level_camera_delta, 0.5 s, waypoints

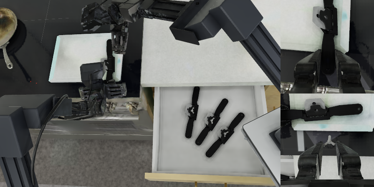R -187 761 473, -27 96 1, 3 0 100, 23. L -243 825 373, -4 68 73, 100 1 4, 24. Camera 850, -15 92 36, 99 16 0

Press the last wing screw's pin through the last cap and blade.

R467516481496490499497 L500500500500500500489
